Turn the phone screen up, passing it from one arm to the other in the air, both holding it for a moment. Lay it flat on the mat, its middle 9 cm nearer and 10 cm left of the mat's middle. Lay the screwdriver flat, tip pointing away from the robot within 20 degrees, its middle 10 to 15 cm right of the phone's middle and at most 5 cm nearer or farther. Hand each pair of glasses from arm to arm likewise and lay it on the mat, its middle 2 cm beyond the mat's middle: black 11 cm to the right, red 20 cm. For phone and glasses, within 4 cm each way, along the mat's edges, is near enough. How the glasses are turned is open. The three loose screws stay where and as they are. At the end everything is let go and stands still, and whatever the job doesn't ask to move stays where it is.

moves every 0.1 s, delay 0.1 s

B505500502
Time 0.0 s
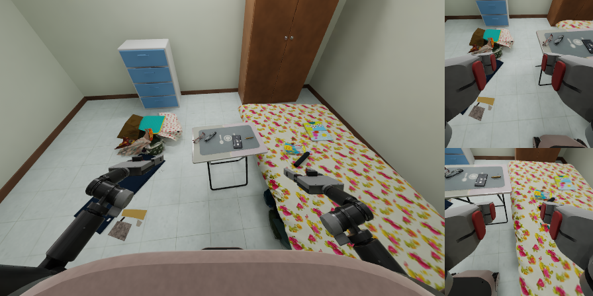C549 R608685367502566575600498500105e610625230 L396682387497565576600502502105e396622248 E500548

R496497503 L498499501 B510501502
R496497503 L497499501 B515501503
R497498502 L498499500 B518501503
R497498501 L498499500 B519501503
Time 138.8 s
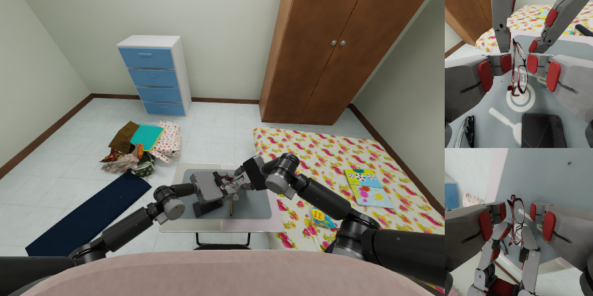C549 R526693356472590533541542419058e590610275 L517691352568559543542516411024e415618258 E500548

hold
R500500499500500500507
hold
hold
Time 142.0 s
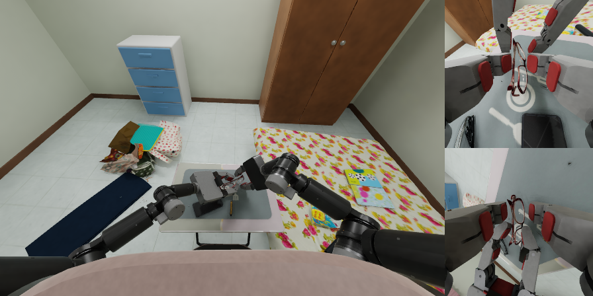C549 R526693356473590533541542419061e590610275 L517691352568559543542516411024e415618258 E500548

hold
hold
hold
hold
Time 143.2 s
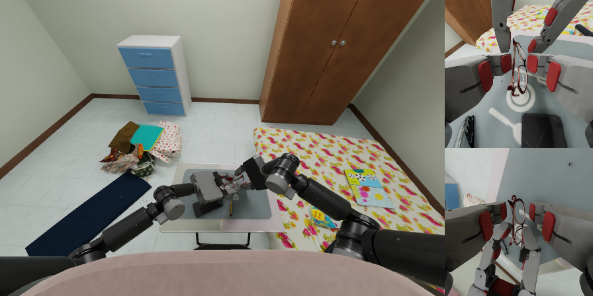C549 R526693357472590533541542419056e590610275 L517691352568559543542516411024e415618258 E500548

R500502501500501500496
R499504502500501500492
R499505501499500499507
R499504501
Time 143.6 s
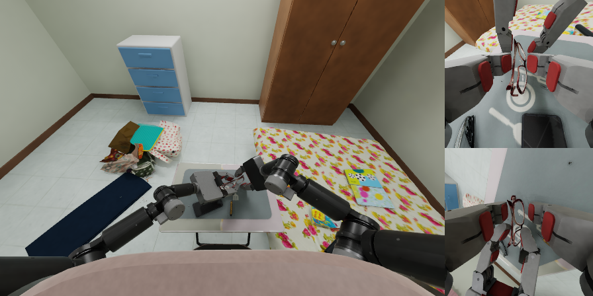C549 R526694357473591533541541419050e590610275 L517691352568559543542516411024e415618258 E500548

R499502502500500500490
R499501501501500500493
R499501501
R500501501500500500493
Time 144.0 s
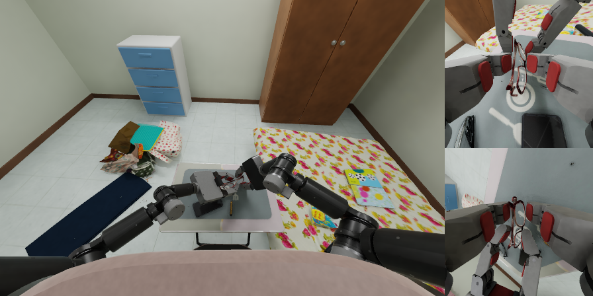C549 R526695358474591533541541419040e589609276 L517691352568559543542516411024e415618258 E500548

R500502500500501500485
R500502500
hold
R499501500
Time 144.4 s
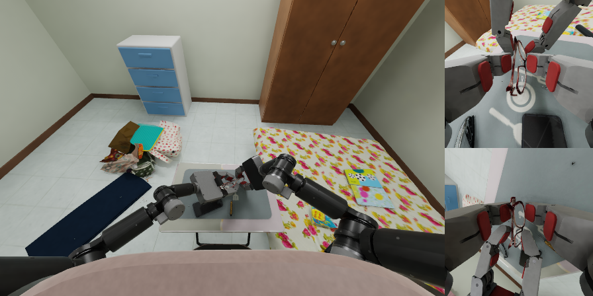C549 R526695358474591533540541418024e589609276 L517691353568559543542516411024e415618258 E500548

hold
hold
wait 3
L498499499500500500520
L497497498500500500520
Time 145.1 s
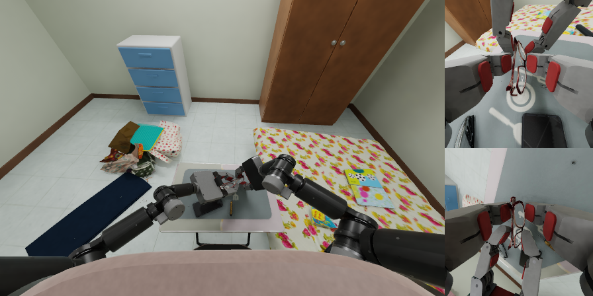C549 R526696358474591533540541418023e589609276 L517691353568559543542516411031e415618258 E500548

L497497498500500500525
R500500500 L498499498500500500518
L496497498500500500507
L494495496
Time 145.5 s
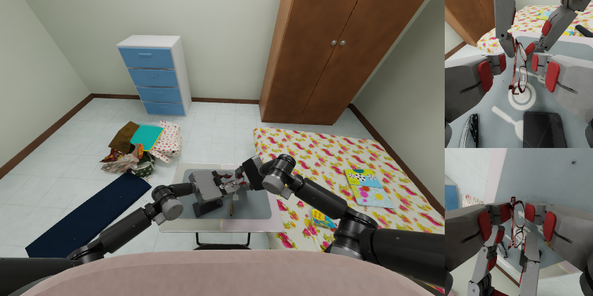C549 R526696358474591533540541418023e589609276 L515689352568559543542517411062e413619256 E500548

L485492494499499502505
R500499500 L477490493497498503505
R502499499499502500500 L464487494495495505500e484505494
R504500498498504501500 L453485494493493508500e486503496
